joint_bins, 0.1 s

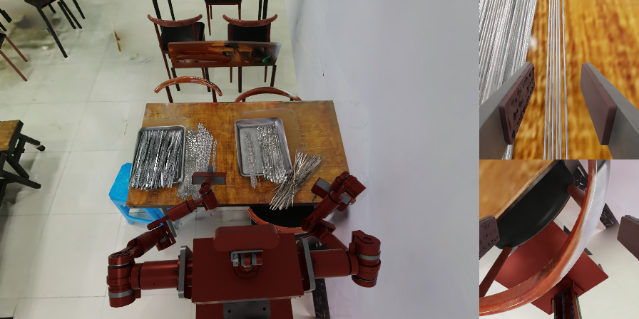R joints 135 -100 -60 -112 -48 141 -14, 309 -407 67, -3 0 -100, -68 -73 2, 94. L joints -117 -94 156 -90 15 84 -63, 550 129 32, 68 -6 -73, -8 -100 1, 35. Camera -113 23 1287, 50 -3 -87, -6 -100 0

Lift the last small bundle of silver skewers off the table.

128 128 128 128 128 128 128 253 128 128 128 128 128 128 127 90
